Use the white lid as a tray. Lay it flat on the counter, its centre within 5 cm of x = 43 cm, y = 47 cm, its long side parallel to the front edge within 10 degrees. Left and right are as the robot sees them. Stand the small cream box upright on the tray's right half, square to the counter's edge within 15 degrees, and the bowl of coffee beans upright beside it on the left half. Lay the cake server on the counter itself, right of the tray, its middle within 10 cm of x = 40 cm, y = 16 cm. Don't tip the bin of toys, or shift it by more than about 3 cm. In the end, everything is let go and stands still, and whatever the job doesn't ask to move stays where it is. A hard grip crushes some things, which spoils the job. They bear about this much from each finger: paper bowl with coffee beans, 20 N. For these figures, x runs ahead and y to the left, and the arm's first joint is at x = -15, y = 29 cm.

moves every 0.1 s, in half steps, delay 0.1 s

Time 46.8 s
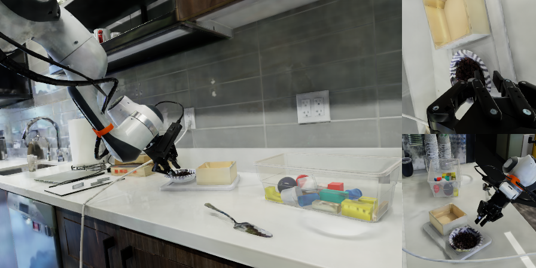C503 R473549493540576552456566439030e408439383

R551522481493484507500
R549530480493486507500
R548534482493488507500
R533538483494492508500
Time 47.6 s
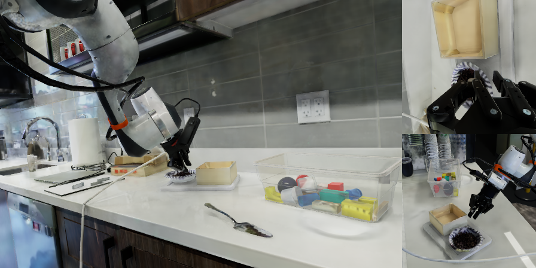C503 R483547490530579554464562430030e430438371

R506546494498506506500
R508540496498506506500
R508526496
R508510498
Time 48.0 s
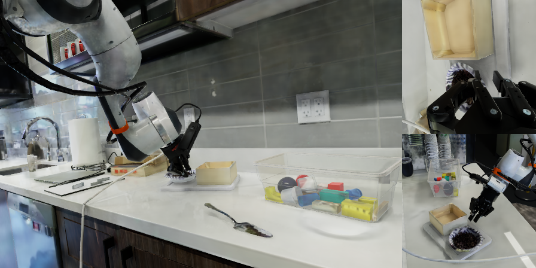C503 R483552490529580552462560430030e432440372

R504498501
R500494500
R497494501
R496496499
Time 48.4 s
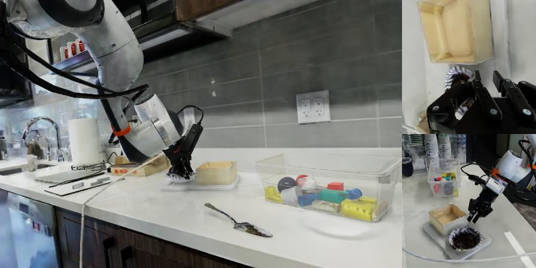C503 R484553490529580552461560430030e432441373

R494496498
R497496498
R498496496
R498496496
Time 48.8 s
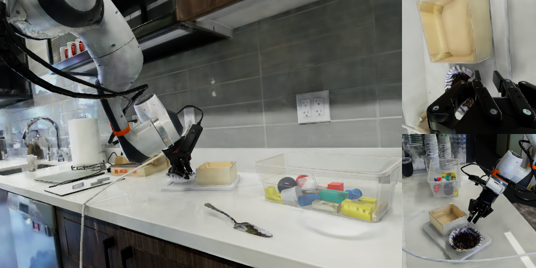C503 R484553490529580552460560430030e432441373

R498496496
R498496496
R498498496
R498498496
